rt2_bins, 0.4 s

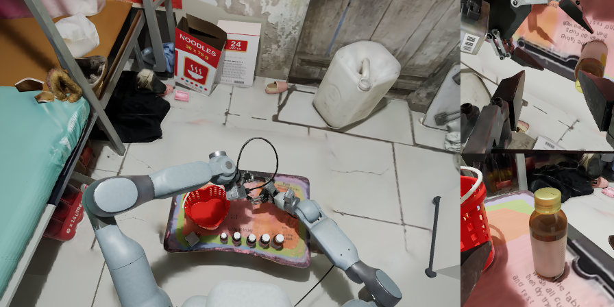R 570 -24 116, 47 82 -34, 87 -50 -1, 101. L 535 -13 223, 28 -34 -90, -19 89 -40, 47. Camera 57 42 1304, 49 2 -87, 8 -100 2

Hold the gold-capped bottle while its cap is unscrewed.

0 134 136 118 127 128 128 68 128 128 128 128 128 128 135
